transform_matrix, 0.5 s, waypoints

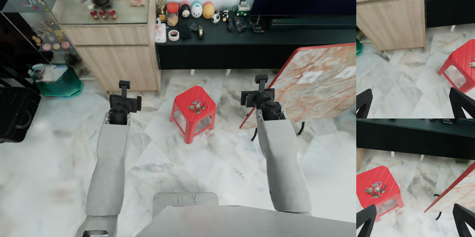R 601 -293 589, 79 -9 -60, 0 -99 15, 89. L 588 296 564, 77 8 -63, -2 -99 -15, 89. Base. Camera 159 62 1291, 40 0 -91, 0 -100 0
right matrix: 0.608 0.002 0.794 0.601 0.116 -0.989 -0.087 -0.293 0.786 0.145 -0.601 0.589; gripper: 0.089
left matrix: 0.639 -0.022 0.769 0.588 -0.127 -0.989 0.078 0.296 0.759 -0.147 -0.634 0.564; gripper: 0.089
base: 0.000 0.000 0.000

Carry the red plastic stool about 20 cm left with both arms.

base: 0.019 0.001 0.000
